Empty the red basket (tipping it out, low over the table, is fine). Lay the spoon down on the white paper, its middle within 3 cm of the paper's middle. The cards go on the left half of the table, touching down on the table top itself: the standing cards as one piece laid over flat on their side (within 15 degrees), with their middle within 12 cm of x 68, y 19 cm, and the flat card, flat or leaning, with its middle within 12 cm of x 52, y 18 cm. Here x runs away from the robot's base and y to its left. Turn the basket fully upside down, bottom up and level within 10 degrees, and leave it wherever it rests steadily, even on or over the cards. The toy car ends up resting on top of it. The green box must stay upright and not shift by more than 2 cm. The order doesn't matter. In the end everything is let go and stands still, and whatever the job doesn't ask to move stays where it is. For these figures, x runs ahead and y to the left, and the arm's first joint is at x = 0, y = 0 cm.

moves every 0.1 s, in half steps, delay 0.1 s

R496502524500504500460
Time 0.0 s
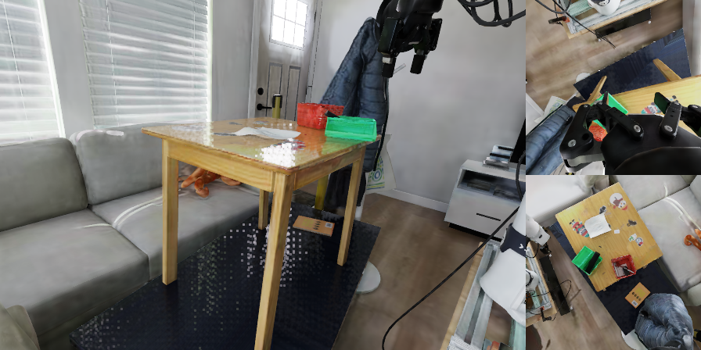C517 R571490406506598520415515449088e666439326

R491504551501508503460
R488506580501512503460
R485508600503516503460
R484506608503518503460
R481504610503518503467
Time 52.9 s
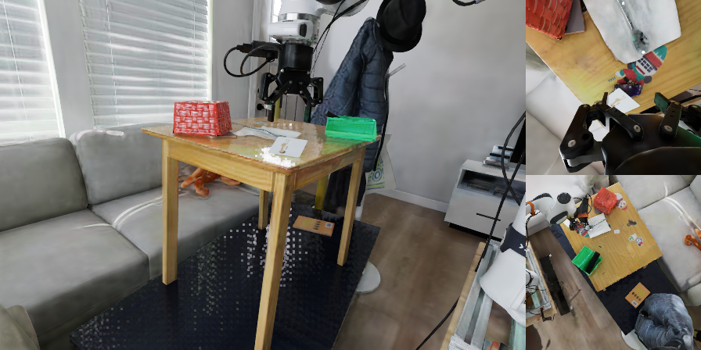C517 R516519415500600500594500534088e621424364

R512500498
R512500498
R509500499
R507498499
R506498501
R506498501
R506500501
R507500499
R505500498
R503500497
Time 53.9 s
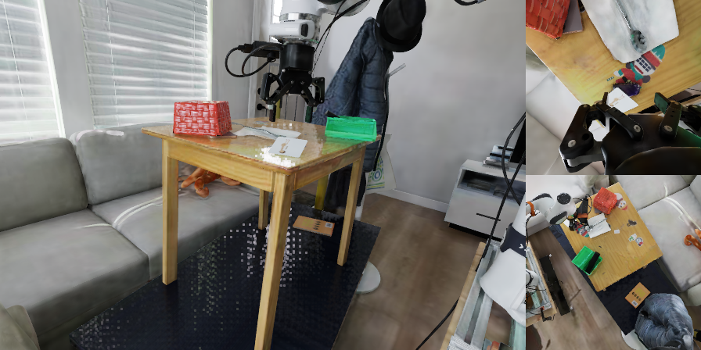C517 R517519415500600500594500534088e621424363

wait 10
R496520500
R490542502
R488560503
R482572507
R479570508
R480562511
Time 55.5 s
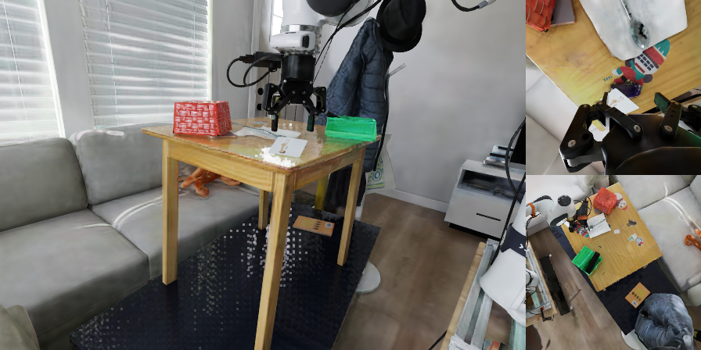C517 R518526414501600498594500534088e621425364

R480548511
R478536510506502502500
R478526510506502502500
R479520508506502502500
R481520509506504502460
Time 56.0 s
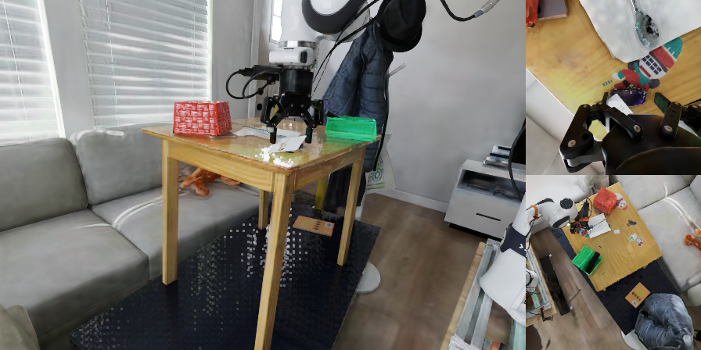C517 R518532414501600497594500535088e619425367

R483518508506504502460
R485518509506504501460
R483516508506502501460
R483514508506502501460
R483514508506502502460
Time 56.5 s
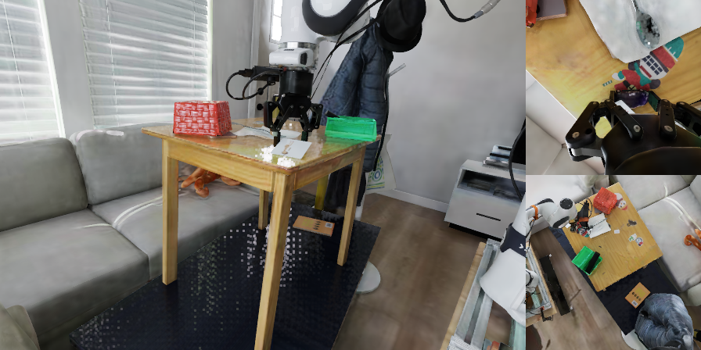C517 R518532414501600498594500535068e619425367

R483514508504504502460
R483514508
R483514508
R483514508
R483514508
R480504522
R480494533
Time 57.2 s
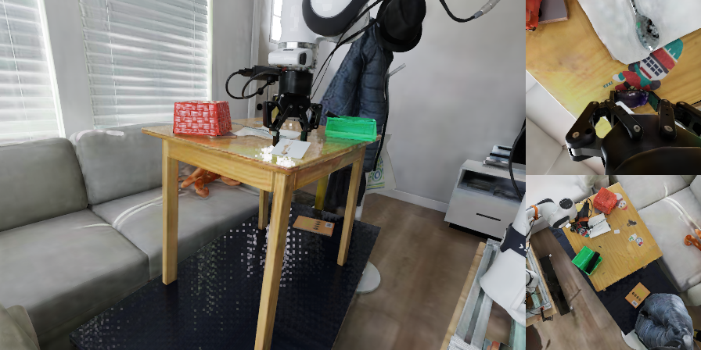C517 R517532415500600499594500534068e619425367

R481470535
R481446535
R485418530
R493396521
R499414513
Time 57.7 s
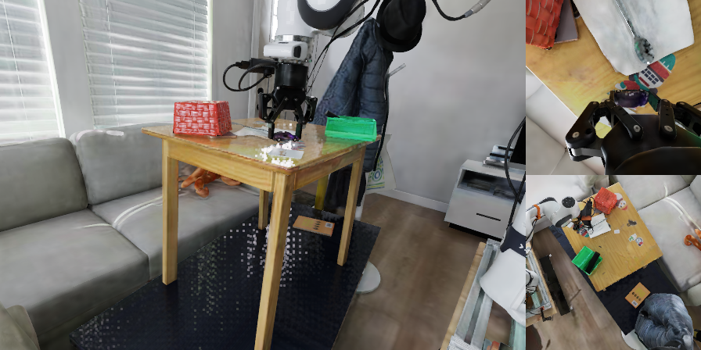C517 R514527420499600500594501533068e618425370

R504440506
R508464501
R512476498
R512480498
R512480498
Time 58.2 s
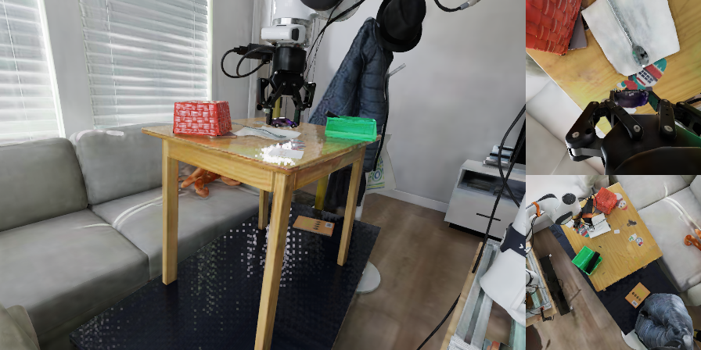C517 R512521421499600500595501532068e618425370

R511480500
R511480500
R511480500
R511480500
R511480500
R509480499
R508484501
R506490501
R504494500
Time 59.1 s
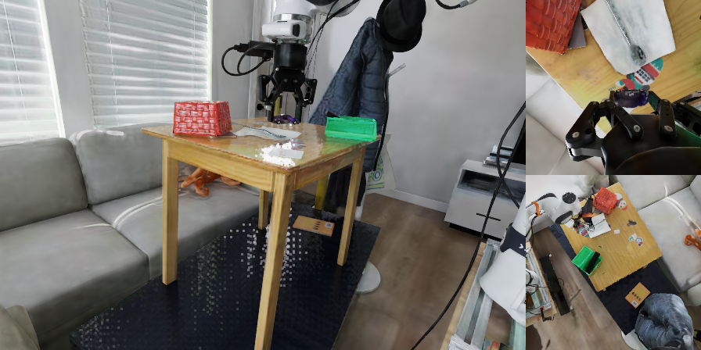C517 R513519421500600500594500533068e618425369

R503496499
R503496499
R503496499
R503496499
R503496499
R503498499
hold
R502498496
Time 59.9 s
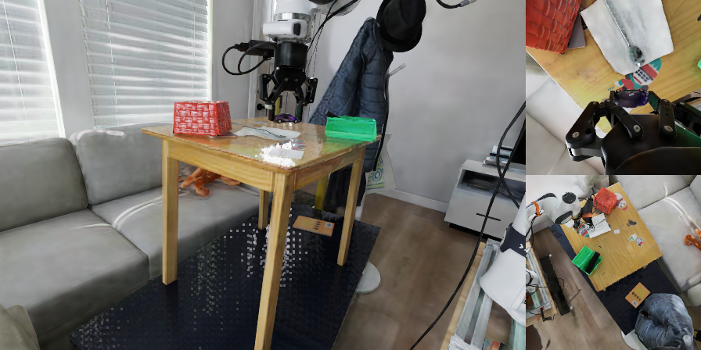C517 R514518421500600500594500534068e619425369

R500500496
R500500496
R481486503501500503490
R462474512
R431454525501500507490
R406444538503500508490
R392454543503500508490
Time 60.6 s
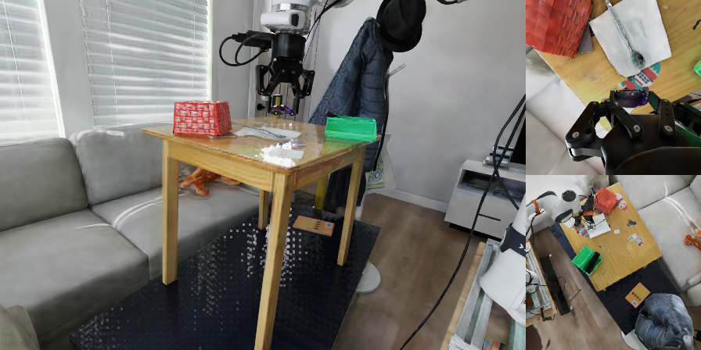C517 R510512423497600502594502535068e618426371

R388468543501502507490
R390482538499504506490
R388496537498504506490
R387504536500506504490
R387510536500506504490
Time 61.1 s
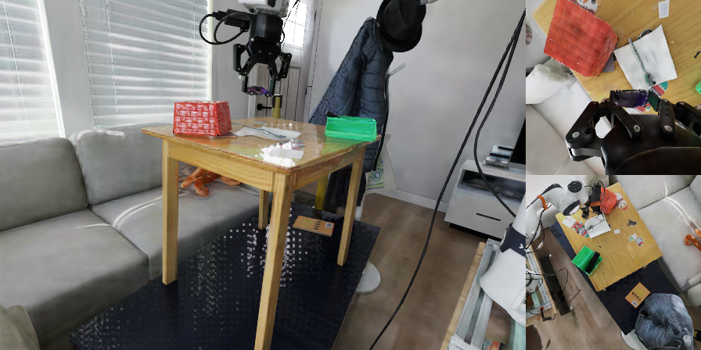C517 R494503431492600505593506536068e610430382

R387516536500506504490
R386520538499506506490
R388522539499506506490
R389522540499506506490
R397524537500506504490
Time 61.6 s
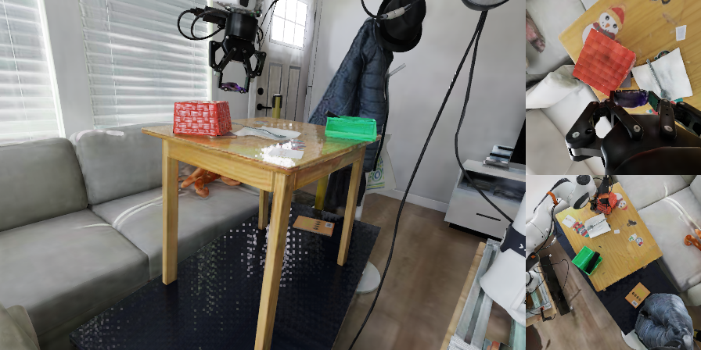C517 R478503438487599506592509537068e599438393

R406524532500506504490
R422524525501508503490
R434530517501508503490
R444534513502508501490
R452536510502506501490
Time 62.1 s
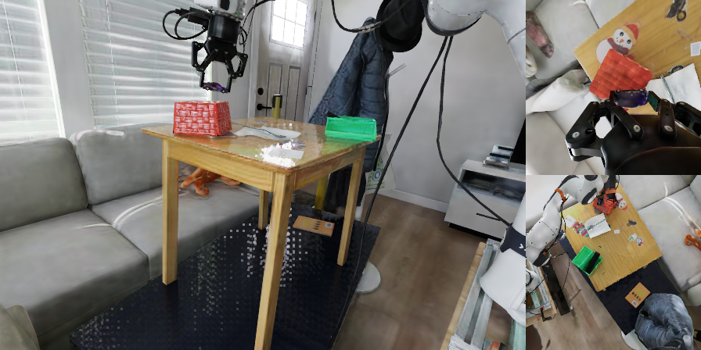C517 R466504444484599506592512537068e589447399

R459536509502506501490
R467536506503506499490
R472538503503506499490
R476540501503506499490
R478542500503506499490
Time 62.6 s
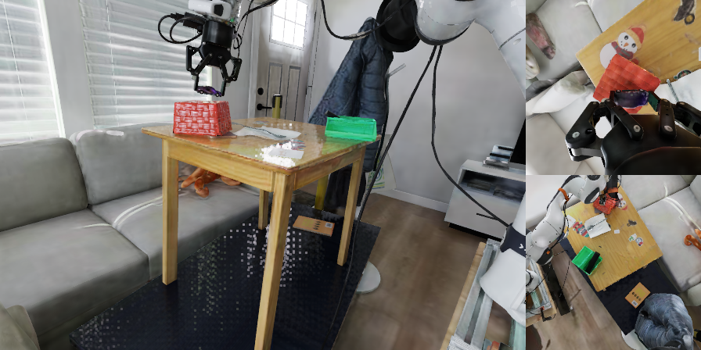C517 R463506445484598506592513537068e586451400

R478536500503506499490
R478532500503506499490
R478528500504506500490
R478526500504506500490
R478524500504506500490
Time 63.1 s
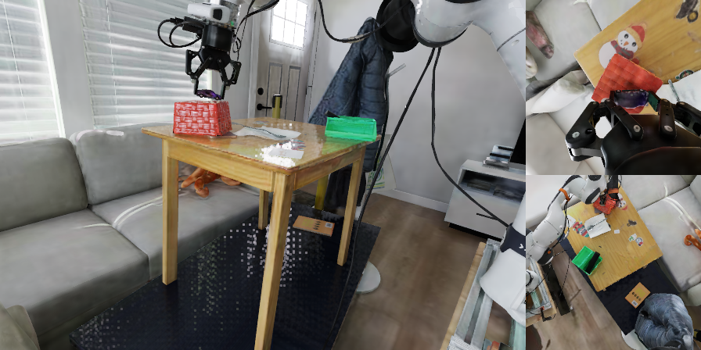C517 R462508445484599505592513537068e585452401

R478524500504506500490
R480524500504506500490
R481524498504506502490
R481526498502506501490
R481526498502506501490
R481526498502506501490
R481526498502506501490
R481526498502506501490
R480522500504506502490
R482516501
R486516498
R489516500
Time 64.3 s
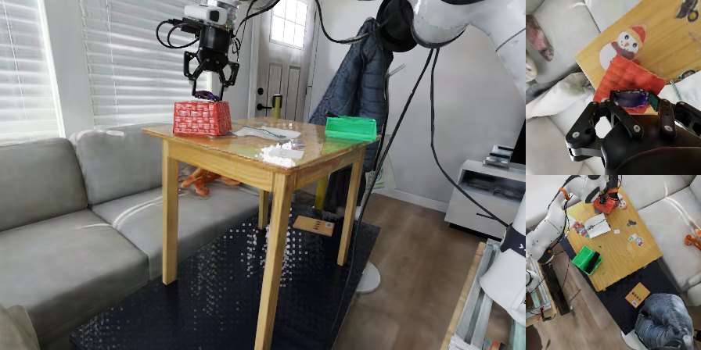C517 R461509445485599507593512535068e584453400

R491518501
R491518501
R491516501
R491516501
R491516501
R491516501
R491516501
R492516499
R494516499
R494516499
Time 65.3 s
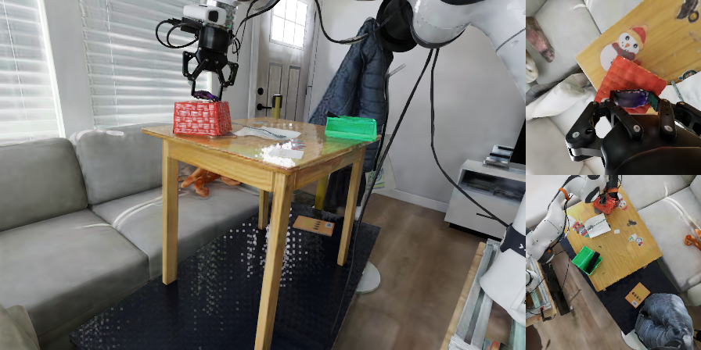C517 R461509445484598508593512534068e584453400

R494516499
R494516499
R494516499
R496516498
R496516498
R496516498
R496516498
R496516498498500499521
R496516498498500499521
R496516498498500499521
R498510499500500500513
R504506502
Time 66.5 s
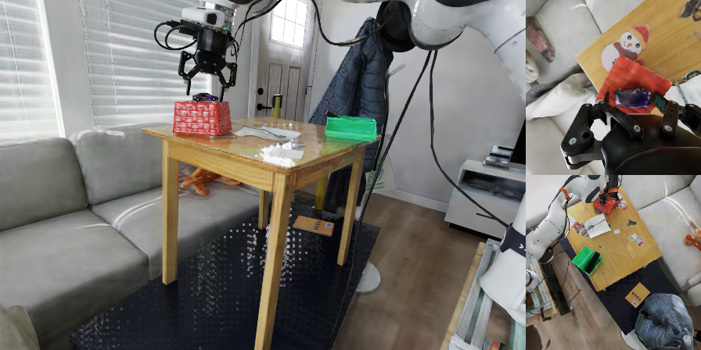C517 R459511445483598507593513534086e583454400

R506502502
R506502502
R506502502
R506502502
R506502502
R506502502
R506502502
R509478499
R512454498
R536428487
R559404475
R582402461
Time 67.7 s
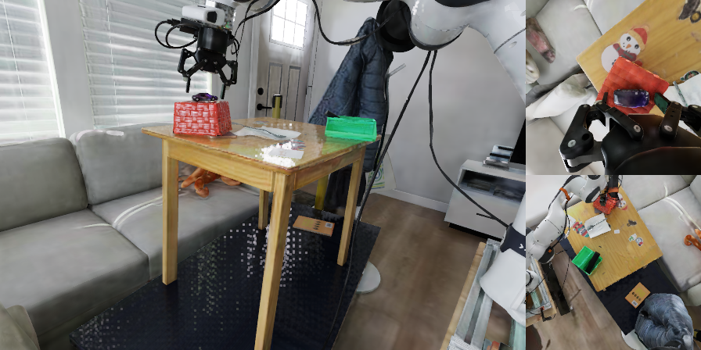C517 R460508445483598508593513534088e584453400

R596410449
R603430446
R592452452498498495500
R582466457
R569474460
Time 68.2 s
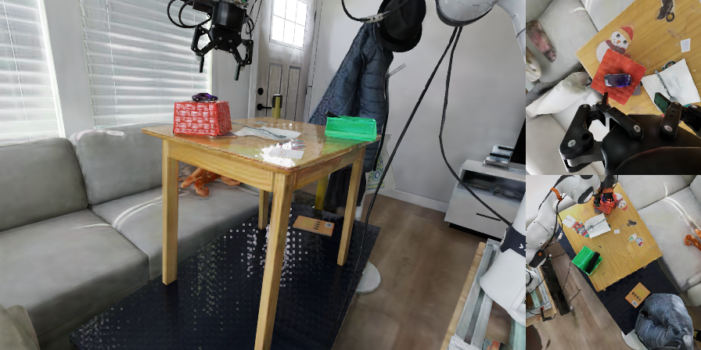C517 R470496441484598508594513533088e593443396

R560476462
R552474466
R544474469499494502500
R539472471499494502500
R536474472498492504500
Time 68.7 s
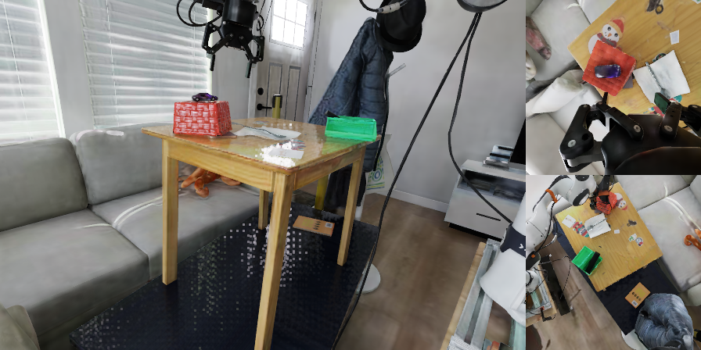C517 R477495438486599508594511531088e599438392

R534474471498492504500
R533474473500492504500
R528476475500494504500
R524478475500494504500
R520480478499494502500
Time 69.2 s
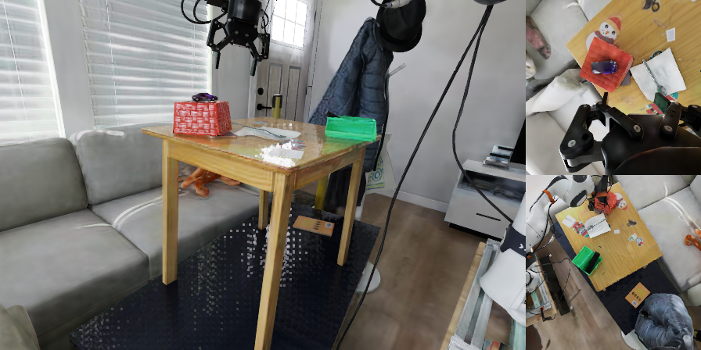C517 R480494437486599508594511532088e602435390

R518482479498494504500
R515482480498494504500
R515482480498494504500
R515480480498494504500
R515480480498494504500
R515480480498494504500
R513480479498494504500
R513480479498492504500
R513480484501494503500
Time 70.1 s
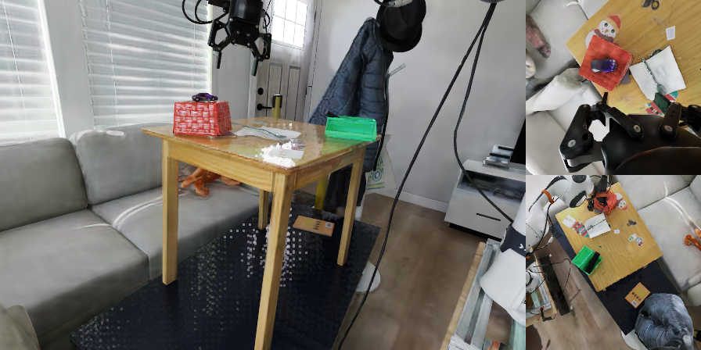C517 R481493436486599507594511532088e603435389

R512484488
R510486487
R509488489
R507488488
R508488491
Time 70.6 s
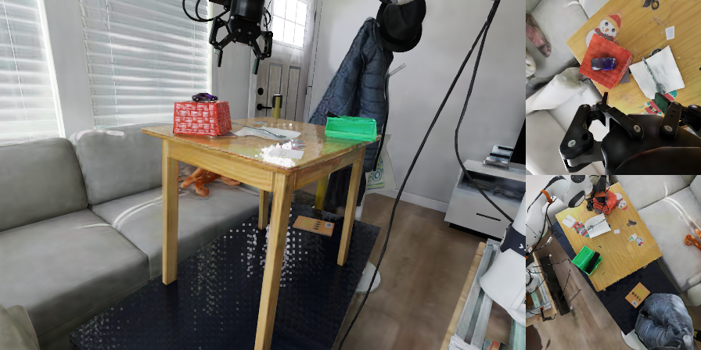C517 R482492435485599508594511533088e604434388

R507492494
R504494495
R502496496
R502498496
R501496498
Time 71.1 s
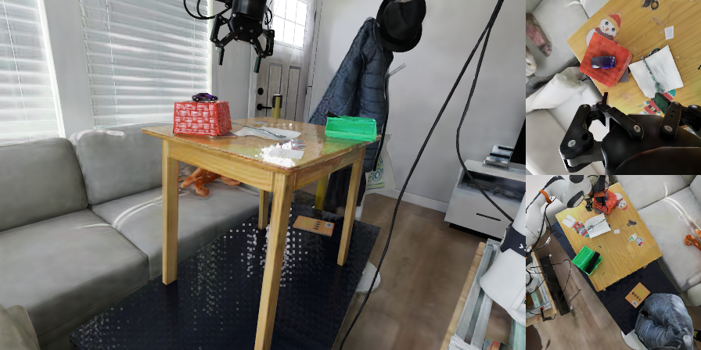C517 R483492435485599508593512534088e605433387

R501496498
R500496496
R500496496
R500496496
R500494496
R500494496
R501494498
R501496498
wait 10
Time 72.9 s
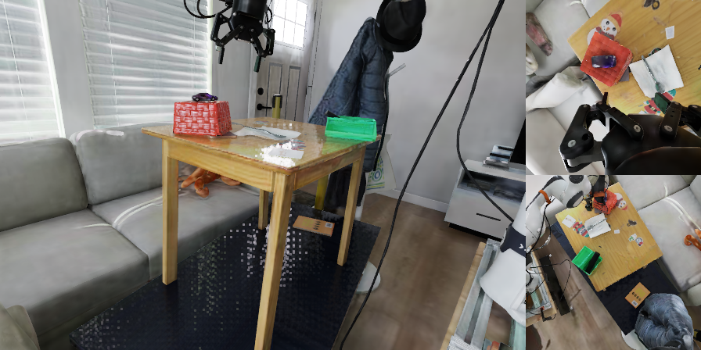C517 R483491434485599508593512534088e605433387

hold
hold
hold
hold
hold
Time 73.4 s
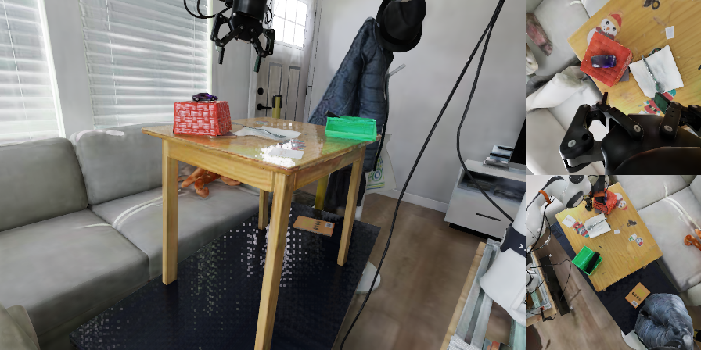C517 R483491434485599508593512534088e605433387

done
